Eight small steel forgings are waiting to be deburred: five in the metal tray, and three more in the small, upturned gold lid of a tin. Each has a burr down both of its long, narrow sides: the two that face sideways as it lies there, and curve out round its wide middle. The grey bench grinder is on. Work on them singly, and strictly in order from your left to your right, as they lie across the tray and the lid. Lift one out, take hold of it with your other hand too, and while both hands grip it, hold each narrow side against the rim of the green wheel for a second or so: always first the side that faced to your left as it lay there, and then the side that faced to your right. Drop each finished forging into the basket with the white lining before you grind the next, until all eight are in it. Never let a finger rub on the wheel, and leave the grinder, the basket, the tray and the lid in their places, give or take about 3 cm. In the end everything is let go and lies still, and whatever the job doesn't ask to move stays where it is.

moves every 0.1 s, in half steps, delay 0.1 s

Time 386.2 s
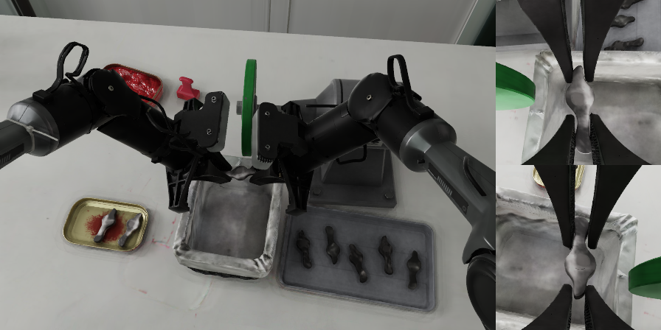C557 R505648342438578507500490600008 L493647342561579505493512401011

R500498502502500500494
R500498502502500500494
R500500500502500500494
R503498506502502500494 L501498508502502500490
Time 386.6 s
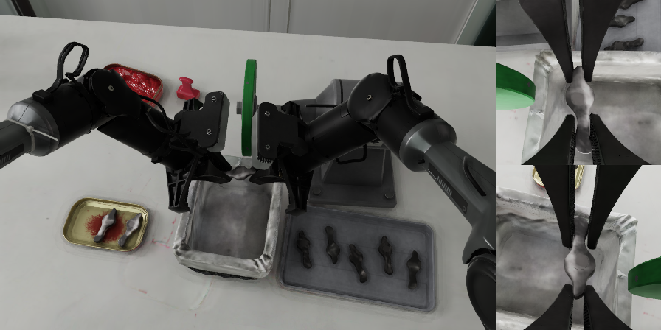C557 R505648342438578507500490600007 L493647342561579505493512401011

R505496512502506500494 L503496514502506500490
R507494513502508500494 L506494517502508500490
R507494511500508500494 L506494516502508500490
R505494512500508500494 L505494514502508500490
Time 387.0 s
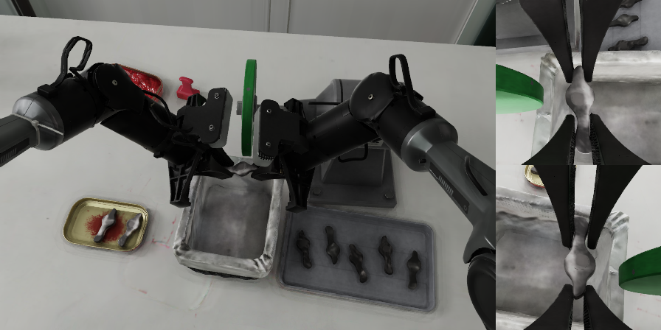C557 R505648344438578510502489599007 L494647344561579505491513401011

R505494512502508500494 L506494516502508498490
R505494512502508500494 L505494514502508498490
R505494506 L503496508
R502494502 L502496502
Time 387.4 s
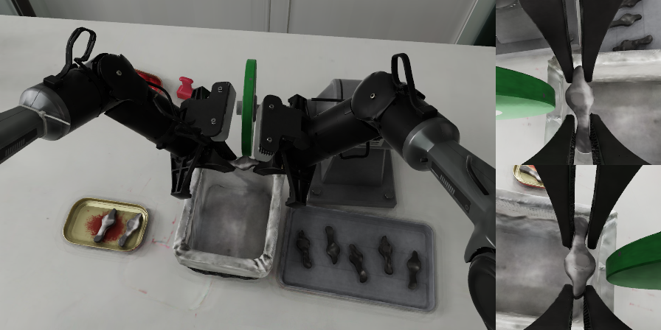C557 R506648346439578514506488599007 L495647347561579503487514402011

R502494500 L502496500
R502494498 L502496500
R502494498 L500496500
R502494498 L500496500
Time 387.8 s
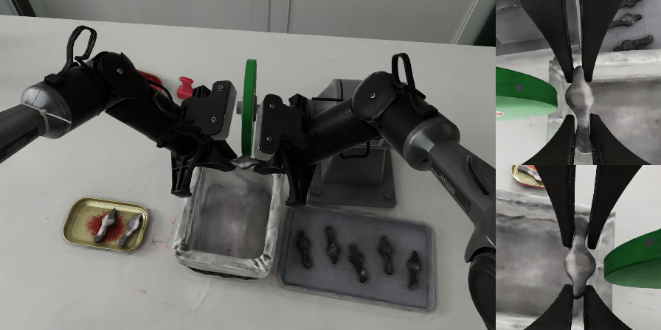C557 R506648346439578514507487599007 L495647347562579503486514402011

R502496498
hold
hold
hold
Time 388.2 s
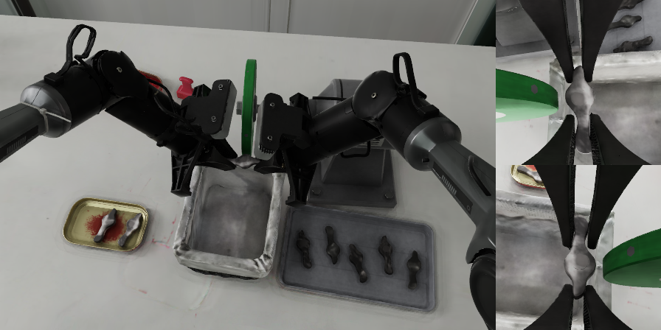C557 R506647346439578514507487599007 L495646347562579503486514402011

hold
hold
hold
hold
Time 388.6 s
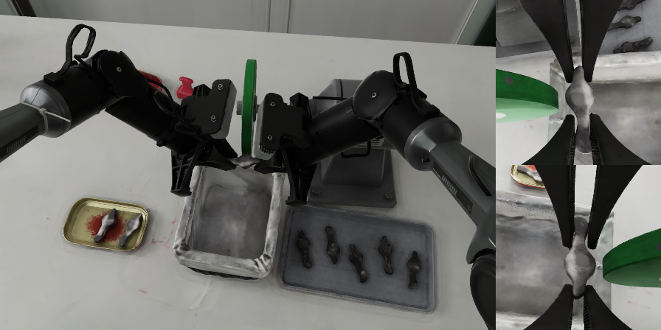C557 R507647346439578514507487599007 L495646347562578503486514402011

hold
hold
hold
hold
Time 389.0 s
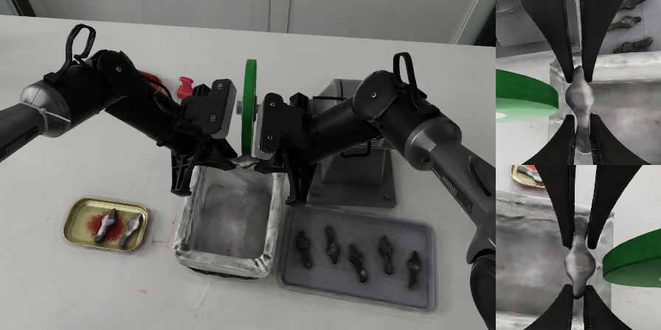C557 R507647346439578514507487599007 L495646347562578503486514402011

hold
R501500506 L500500504
R501498512 L501500510
R501498514 L501498512
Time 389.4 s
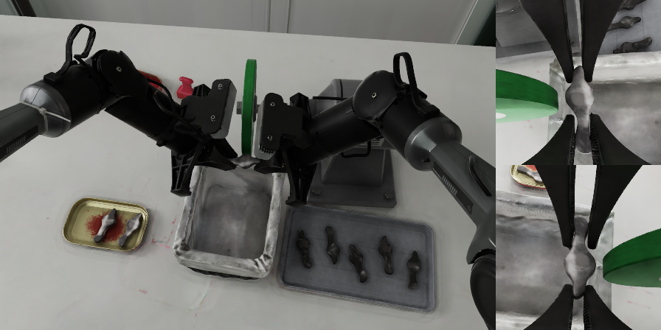C557 R507647346439578514507487599007 L495646347562578502486514402011

R499498514 L501498514
R497500510 L501502510
R497502506 L499502508
R497504506 L499504506
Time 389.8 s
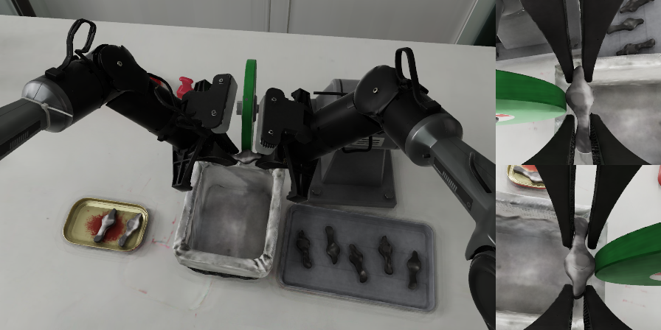C557 R507646348439578515508487599007 L496645349563578502485514402011

R499504506 L498504504
R499504506 L498504504
R499502506 L499502506
R498500504 L499502506
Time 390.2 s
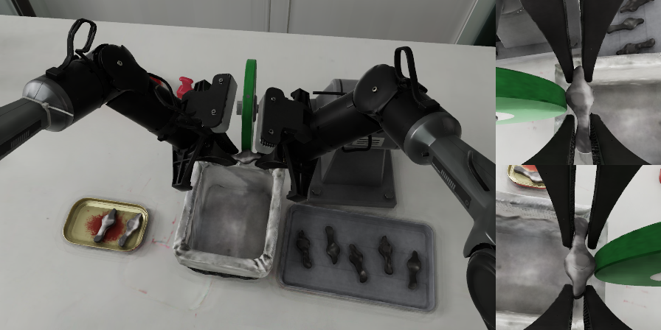C557 R507647348439578514507488599007 L495646349563578502486513402011

R498500504 L499500506
R500498504 L501498506
R501498506 L500498504
R501498506
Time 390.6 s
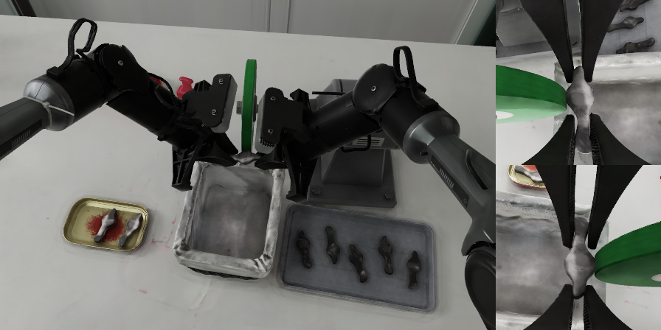C557 R507647348439578513507489599007 L495646349562578501486513402011

R500498504
hold
L500500504
R500498504 L500498504
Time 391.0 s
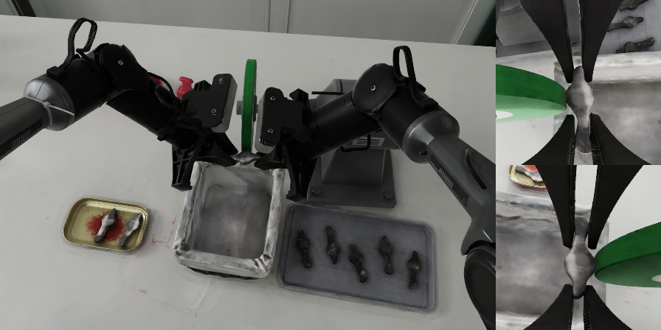C557 R507647348439578513507489599007 L495646349562578501486513402011

L500498504
R499500492 L499500494
R498500482 L500502484
R499484472506500499494 L499484472504500500490
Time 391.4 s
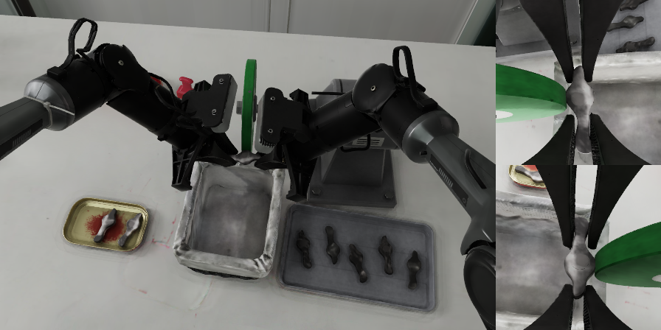C557 R507647348439578513507489599007 L495646349562578501486513402011

R498466462508500499494 L496466462508498499490
R497438468512500499494 L497438468512500501490
R498418480514500499494 L498418478516500500490
R501406506518500498494 L500406504518500500490
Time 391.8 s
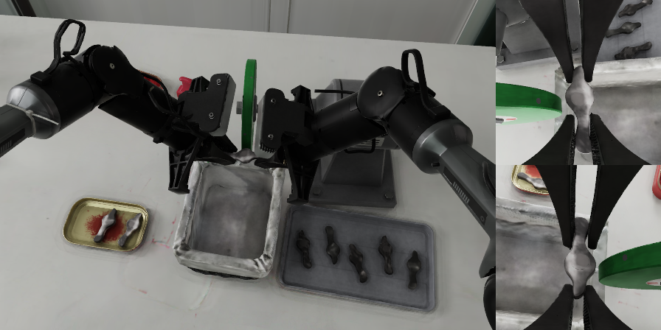C557 R507640345439577519507481598007 L495639346562578508486521403011

R501398528520500498494 L501400526518500500490
R503408550520500500494 L503408548518500500490
R503418564518500500494 L504420562518500500490
R503448572514500499494 L505450570514500501490
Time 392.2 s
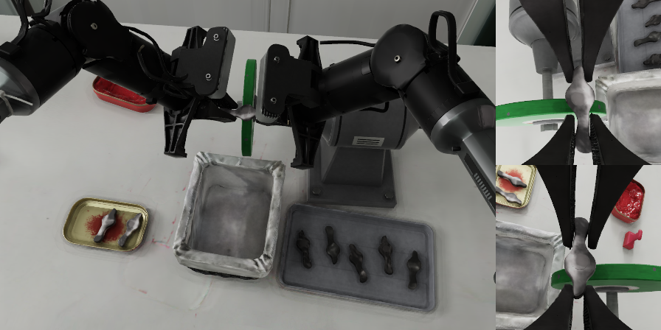C557 R507622353440573532507465594007 L496621354563575520486536408011

R504472574510498497494 L505474572510500501490
R502490560506498497494 L504490558506500501490
R502504562506500499494 L504504560506500501490
R503512566508500499494 L505512566508502501490
